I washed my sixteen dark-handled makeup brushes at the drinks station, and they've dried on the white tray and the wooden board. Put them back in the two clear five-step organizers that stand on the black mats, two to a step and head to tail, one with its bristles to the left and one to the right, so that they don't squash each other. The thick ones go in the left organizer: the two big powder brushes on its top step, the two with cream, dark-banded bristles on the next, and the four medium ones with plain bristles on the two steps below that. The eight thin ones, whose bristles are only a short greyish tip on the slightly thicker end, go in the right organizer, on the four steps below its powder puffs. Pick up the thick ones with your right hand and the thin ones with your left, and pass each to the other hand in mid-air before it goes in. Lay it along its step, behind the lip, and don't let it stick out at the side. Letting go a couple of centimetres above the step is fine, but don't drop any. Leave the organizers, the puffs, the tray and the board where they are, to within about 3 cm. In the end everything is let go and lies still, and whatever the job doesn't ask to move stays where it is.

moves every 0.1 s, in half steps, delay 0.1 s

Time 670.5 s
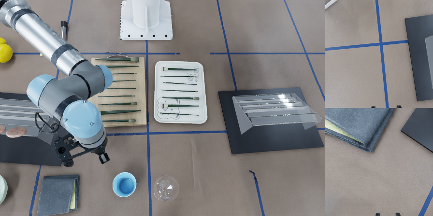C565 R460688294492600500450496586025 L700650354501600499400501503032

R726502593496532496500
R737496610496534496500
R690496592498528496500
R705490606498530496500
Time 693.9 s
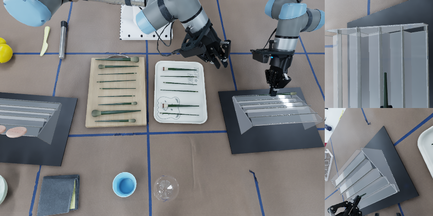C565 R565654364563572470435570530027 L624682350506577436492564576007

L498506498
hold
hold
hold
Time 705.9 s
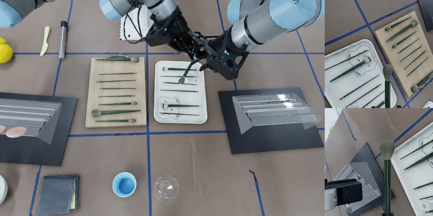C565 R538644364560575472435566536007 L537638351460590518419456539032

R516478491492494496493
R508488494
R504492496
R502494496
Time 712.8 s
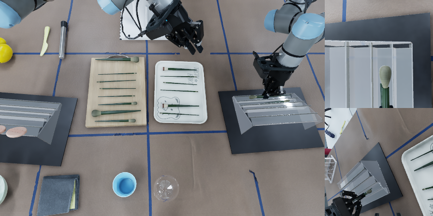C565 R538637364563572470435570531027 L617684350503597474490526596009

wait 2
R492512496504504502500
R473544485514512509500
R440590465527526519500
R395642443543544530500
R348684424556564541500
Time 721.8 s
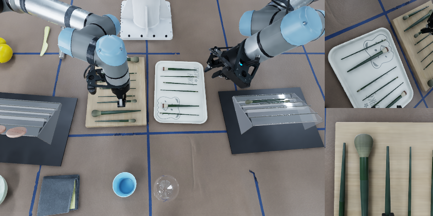C565 R473691343500600500492500600007 L551651354460590519419456538032

R609486513483456481492
R677472525471430471492
R738452542458408462492
R702456538464424466492
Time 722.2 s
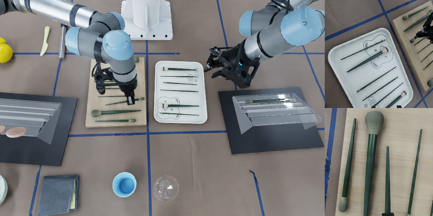C565 R484689344507600494477507597007 L551651354460590519419456538032

R734434556454414462492
R755410575446412457492
R705424564456430466492
R722400579448426461492
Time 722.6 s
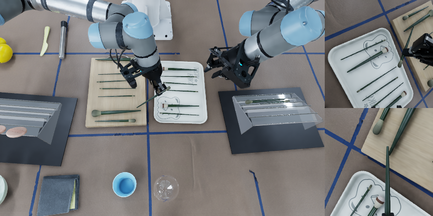C565 R512682350527595482447530579007 L551651354460590519419456538032

R722384589446430459492
R675404573456446468492
R668394578456448466492
R645398573459456470492
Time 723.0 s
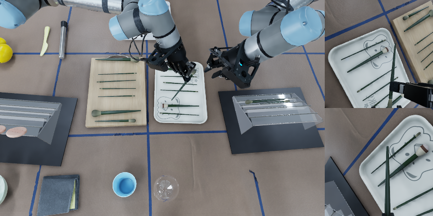C565 R538670360548584474435554553007 L551651354460590519419456538032

R617412564465466474492
R582436546475476481492
R549460528485486489492
R525478515492492494492
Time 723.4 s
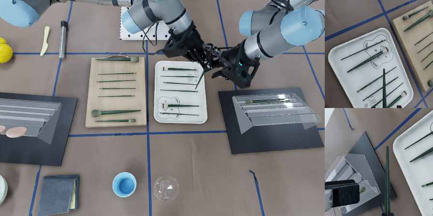C565 R552660367561574471434567534007 L551651354460590519419456538032

R512490507
R506496504
R504498502
hold
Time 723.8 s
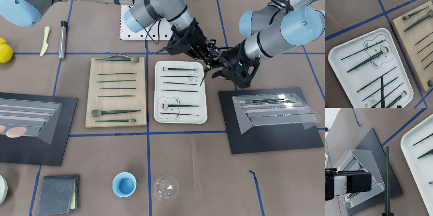C565 R555658368563572470435569531007 L551651354460590519419456538032

hold
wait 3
L498510506500500500491
L498520510500498498491
L495528516502498498491
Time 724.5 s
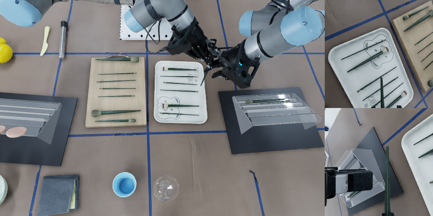C565 R555658369563572471435570531007 L551651354460590519419456538032

L495526514
L495528514502498498495
L495526514
L495526514
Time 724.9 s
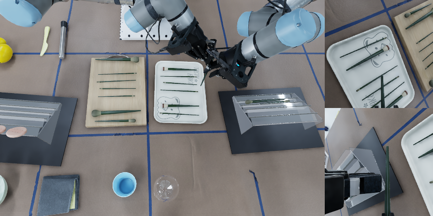C565 R555658369563572471435570531007 L550654356461590519418456537023

L495526514
L497524512502498500500
L498522510
L498520510
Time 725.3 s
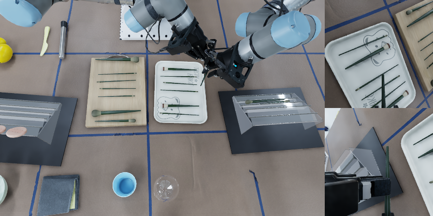C565 R555658369563572471435569531007 L550657357461590519418456537023

L498514506502498498476
L498510504500498498476
L500506502500500498476
L500504500
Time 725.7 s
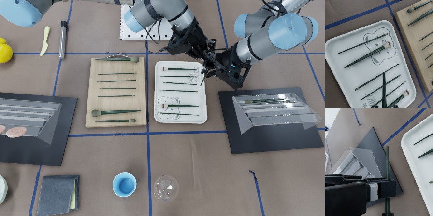C565 R555658369563572471435569531007 L549659358461590520418456536020

R500500500500500500519 L500502500500500500485
R500500500500500500519 L500500500500500500493
R500500500500500500519 L500500500500500500494
R500500500500500500519 L498500500500500500494
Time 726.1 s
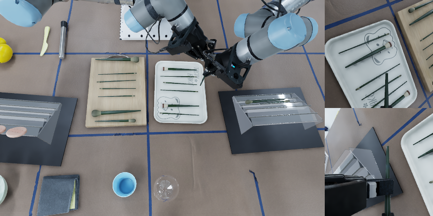C565 R555658369563572471435569531010 L549659358461590520417457536007

R494492504500500500515 L502494500
R486486505 L504488498
R480478509 L508476496
R473476511 L512466493
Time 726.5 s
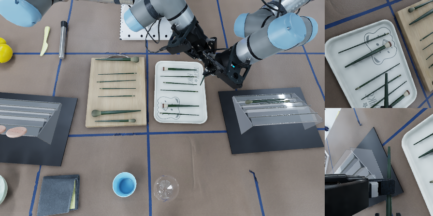C565 R554657369563572471435570531027 L549659359461590520417456536007

R480480509 L512470493
R484488507 L510478495
R490494505 L506486496
R494498504 L504492496
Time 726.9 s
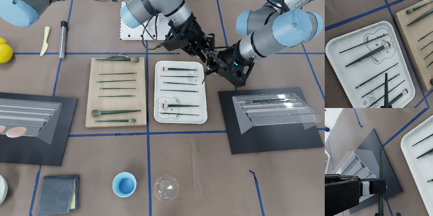C565 R552654370563572471435570531027 L550656358461590520417456536006

R496502504 L504496498
R498502502
hold
hold
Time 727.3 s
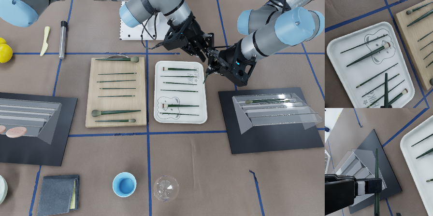C565 R551654370563572471435570531027 L551655358461590520417457536006

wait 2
L504508498498502500494
L518524493490506498494
L541546488480514495494
L567572479466524490494
L595592473453534484494
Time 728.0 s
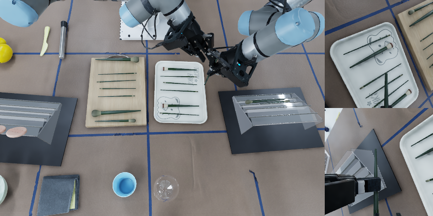C565 R551654370563572471435569531027 L553657357462591517418459539006

L624608466441544477494
L648614459431552471494
L668610456426560464494
L684598455420566458494
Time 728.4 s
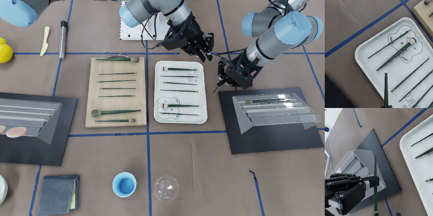C565 R551654370563572471435569531027 L567669353472596501423477560006

L694580456420568452494
L698558458421570446494
L696534462423568442494
L690512467427564438494
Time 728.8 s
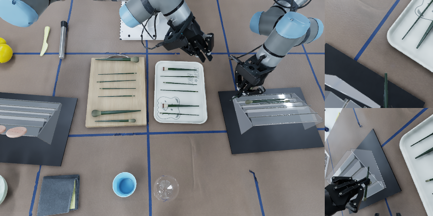C565 R551654370563572471435569531027 L590680347487596474443514581006

L677492475433558439494
L661476482441552441494
L639466487451544447494
L613464492460534456494
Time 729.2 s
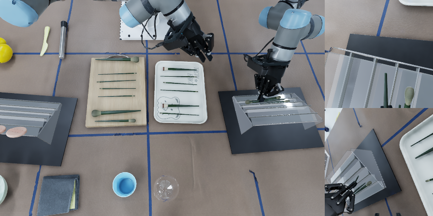C565 R551654370563572471435569531027 L612681343500586449472549582006

L580470496472524467494
L550478498481516479494
L528488499491508488494
L514494501494504494494
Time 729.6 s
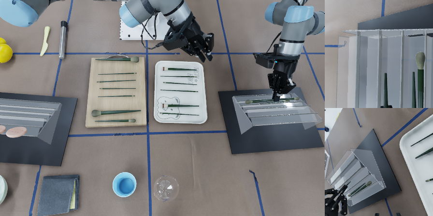C565 R551654370563572471435569531027 L623677343506578437489563577006

L506498500
hold
hold
hold
